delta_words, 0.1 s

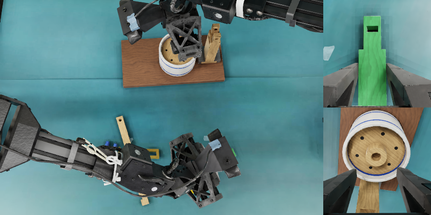R 41 715 356, 0 100 0, -25 0 97, 42. L 112 820 98, 55 80 25, 41 1 -91, 30. Camera 837, 0 96 27, 100 0 0

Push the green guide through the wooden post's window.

R right 0 tipaway 0 open 1 L right 2 up 41 near 1 tipright 1 close 30
